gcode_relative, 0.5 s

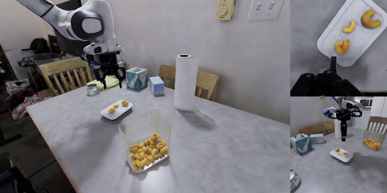R 632 121 163, 1 1 -100, 69 -73 0, 70. Camera 289 -425 440, 63 61 -48, 68 -73 -5

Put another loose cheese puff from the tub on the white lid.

G91 G1 X0.4 Y0.1 Z0.5 A0.0 B0.0 C0.0 S69.6
